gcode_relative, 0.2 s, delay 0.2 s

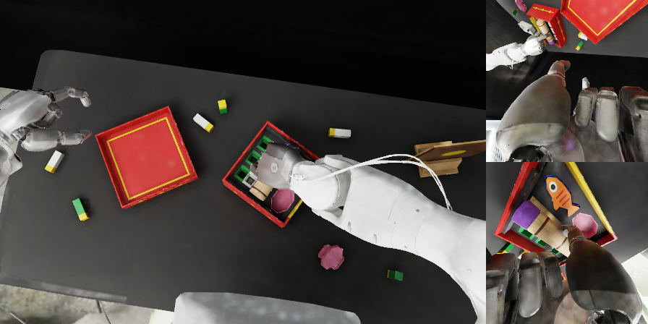R 431 2 78, 24 -7 -97, -44 -90 -4, 36, tips -51 -72 197, -49 -120 198, -26 -77 96, -8 -80 90, 10 -87 79. L 433 390 240, 19 -62 -77, 96 29 0, 48, tips -51 68 196, -50 124 197, -25 79 99, -6 81 93, 14 87 84. Camera 257 46 1030, 19 3 -98, 18 -98 0

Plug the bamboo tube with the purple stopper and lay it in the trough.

T1 G91 G1 X0.2 Y-0.5 Z-7.7 A0.0 B0.0 C0.0 S0.0
T2 G91 G1 X0.0 Y0.0 Z0.0 A0.0 B0.0 C0.0 S49.6
